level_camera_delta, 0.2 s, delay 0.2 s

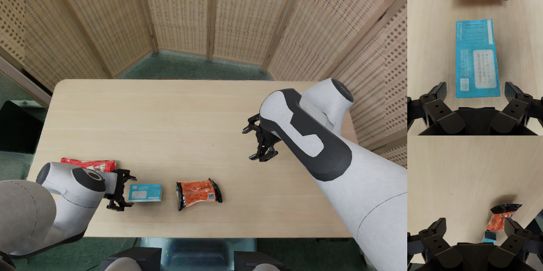R 152 700 237, -46 88 -9, 18 0 -98, 85. L -270 868 102, 45 89 -3, -3 -2 -100, 85. Camera 903, 0 93 36, 100 0 0

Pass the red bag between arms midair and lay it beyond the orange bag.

R500500500500500500501 L451445524502496506500
